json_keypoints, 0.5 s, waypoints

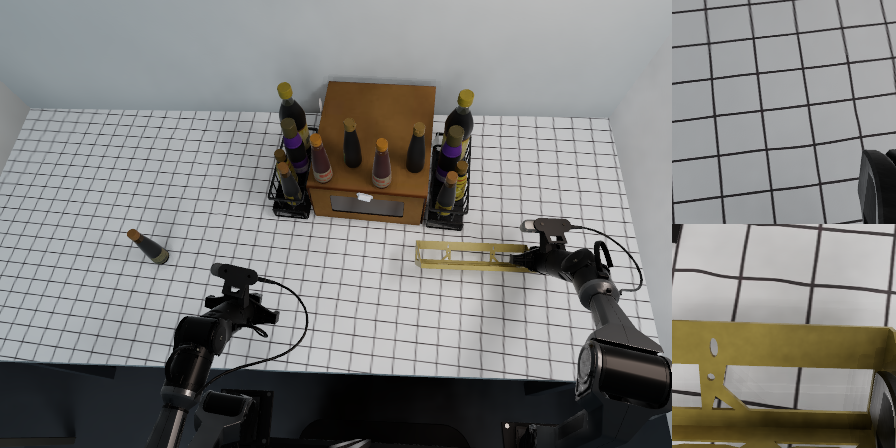R 396 -310 67, 47 15 -87, 9 -99 -13, 2. L 214 273 179, 52 -8 -85, -15 -99 0, 0. Camera -6 2 1029, 42 13 -90, 11 -99 -10
{"right": {"points": [340.5, -328.8, 171.6, 395.5, -299.6, 68.4, 397.4, -321.3, 65.6]}, "left": {"points": [152.2, 282.3, 281.1, 213.0, 263.2, 179.0, 216.0, 282.9, 179.0]}}

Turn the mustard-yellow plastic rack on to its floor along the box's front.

{"right": {"points": [320.8, -108.7, 137.7, 425.0, -91.4, 79.9, 426.0, -111.3, 79.1]}, "left": {"points": [152.2, 282.1, 281.2, 213.0, 262.9, 179.0, 216.0, 282.7, 179.0]}}
